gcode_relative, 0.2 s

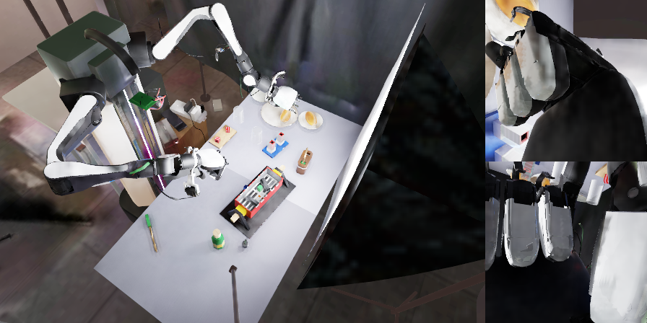R 370 -77 151, -36 21 -91, -53 -85 2, 20, tips 33 93 71, 35 46 76, 22 74 4, 40 70 -7, 51 71 -24. L 455 455 86, 0 0 -100, 100 0 0, 52, tips 33 -107 85, 35 -29 87, 20 -70 21, 33 -71 6, 48 -69 -7. Camera 799 -554 1161, -28 49 -83, 87 50 0

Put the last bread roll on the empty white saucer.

T1 G91 G1 X0.0 Y0.0 Z0.0 A0.0 B0.0 C0.0 S26.2
T2 G91 G1 X6.2 Y0.9 Z-16.0 A-0.3 B-0.3 C3.5 S60.5
T2 M100 (index) -0.1 1.1 0.3
